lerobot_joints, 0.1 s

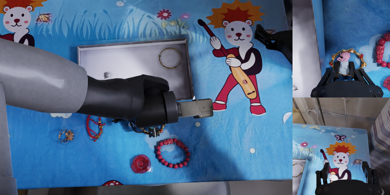R joints -5 20 -1 -124 26 60 -10, 476 -239 213, 82 8 -56, 12 -99 3, 72. L joints -86 12 130 -99 -91 49 19, 318 41 14, 15 1 -99, -98 -11 -15, 21. Camera 115 59 906, 29 -1 -96, -3 -100 0
{"right_j1.pos": -5.3, "right_j2.pos": 19.6, "right_j3.pos": -0.9, "right_j4.pos": -124.4, "right_j5.pos": 25.8, "right_j6.pos": 60.5, "right_j7.pos": -9.7, "right_grip.pos": 100, "left_j1.pos": -86.0, "left_j2.pos": 11.6, "left_j3.pos": 130.3, "left_j4.pos": -98.7, "left_j5.pos": -91.3, "left_j6.pos": 48.8, "left_j7.pos": 18.6, "left_grip.pos": 29}

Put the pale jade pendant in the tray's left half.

{"right_j1.pos": -5.3, "right_j2.pos": 19.6, "right_j3.pos": -0.9, "right_j4.pos": -124.4, "right_j5.pos": 25.8, "right_j6.pos": 60.5, "right_j7.pos": -9.7, "right_grip.pos": 100, "left_j1.pos": -86.6, "left_j2.pos": 11.9, "left_j3.pos": 130.0, "left_j4.pos": -99.3, "left_j5.pos": -91.7, "left_j6.pos": 49.1, "left_j7.pos": 18.7, "left_grip.pos": 18}
